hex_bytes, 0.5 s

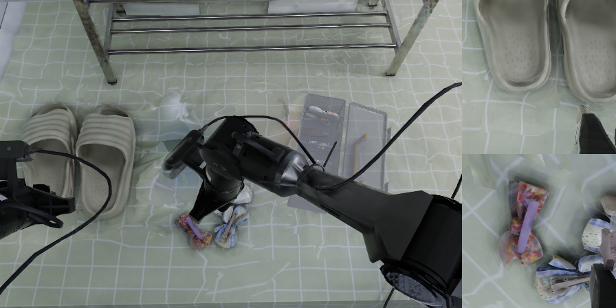R -19 683 255, -6 100 5, 61 0 79, 10. L -288 594 226, -1 86 50, 100 -1 2, 20. Camera 761, 0 89 45, 100 0 0

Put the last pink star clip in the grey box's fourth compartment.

6F7B2E7657B17F4662F08800800800800800800CE9
